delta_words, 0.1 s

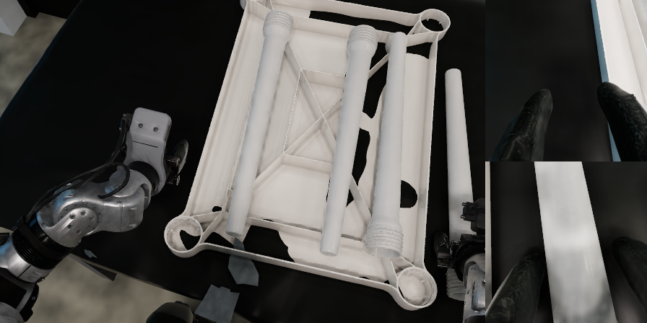R 348 695 182, 26 80 54, 96 -20 -17, 54. L -116 615 310, 17 61 77, 98 0 -22, 35. Camera 714, 0 91 42, 100 0 0

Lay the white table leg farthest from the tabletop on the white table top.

R left 3 down 1 away 2 ccw 1 close 43 L right 0 open 1
